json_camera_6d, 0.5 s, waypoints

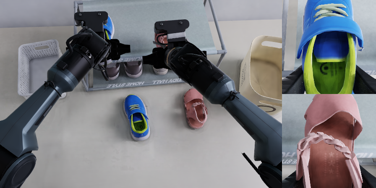R 82 -111 719, -4 -21 98, 100 -9 2, 55. L -113 -126 726, -6 -16 99, 100 -5 5, 56. Camera 855, 0 -43 -90
{"right": {"position": [0.082, -0.111, 0.719], "rotation": [-0.081, -0.973, -0.215, 0.996, -0.088, 0.023], "gripper": 0.055}, "left": {"position": [-0.113, -0.126, 0.726], "rotation": [-0.039, -0.986, -0.161, 0.998, -0.048, 0.050], "gripper": 0.056}}

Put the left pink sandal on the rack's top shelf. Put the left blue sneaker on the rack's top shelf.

{"right": {"position": [0.079, -0.171, 0.746], "rotation": [-0.074, -0.970, -0.233, 0.996, -0.084, 0.035], "gripper": 0.016}, "left": {"position": [-0.115, -0.179, 0.762], "rotation": [-0.031, -0.988, -0.153, 0.999, -0.034, 0.019], "gripper": 0.015}}
